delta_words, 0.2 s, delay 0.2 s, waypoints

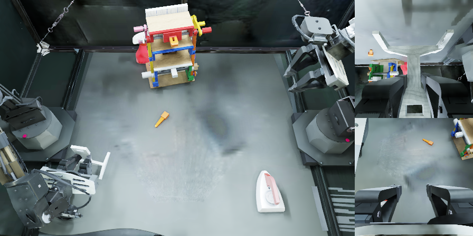R 267 494 418, -60 80 1, 3 1 100, 37. L -272 703 319, 14 49 86, -99 0 16, 19. Camera 810, -1 84 54, 100 1 0

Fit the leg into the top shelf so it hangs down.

R left 1 down 1 tipaway 0 open 1 L right 87 up 56 away 56 tipnear 1 ccw 7 close 19
